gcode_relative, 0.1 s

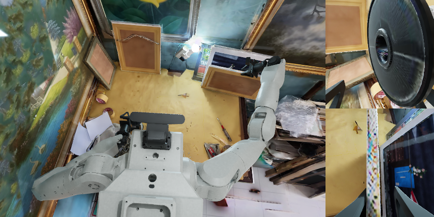R 748 -519 341, 29 59 -76, 96 -23 18, 35. L 444 244 137, 92 0 -38, -38 -1 -92, 89. Camera -123 -29 1325, 49 3 -87, 7 -100 1

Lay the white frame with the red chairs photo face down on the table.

T1 G91 G1 X1.3 Y-0.2 Z0.7 A0.8 B0.6 C0.0 S0.0
